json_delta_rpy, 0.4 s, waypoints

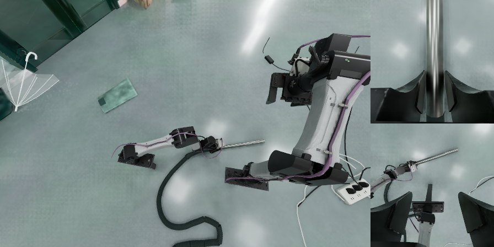R 276 -353 630, 44 2 -90, 0 -100 -2, 87. L 229 -181 23, 24 -76 -60, -95 -31 0, 34. Camera -91 -81 1105, 42 17 -89, 18 -98 -10

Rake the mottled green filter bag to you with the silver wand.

{"right": {"position": {"x": 0.0, "y": 0.0, "z": 0.1}}, "left": {"position": {"x": 4.0, "y": 5.8, "z": 20.0}, "rotation": {"roll": -0.3, "pitch": -0.2, "yaw": 0.4}, "grip": 0.00}}
